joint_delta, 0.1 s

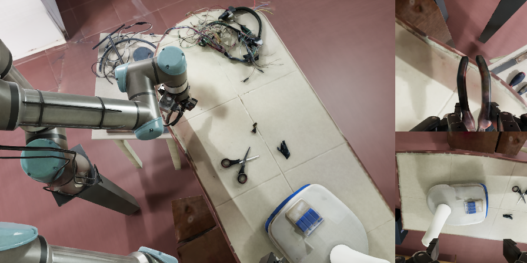R joints 44 -128 111 -95 -70 -42, 372 -333 434, 49 -2 -87, 0 100 -2, 87. L joints 71 -86 127 -131 -90 -49, 447 253 79, 0 -1 -100, -49 87 -1, 41. Camera 250 -163 1149, 18 27 -95, 83 -55 0

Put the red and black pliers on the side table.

R500500500500500500501 L611391609501500458461
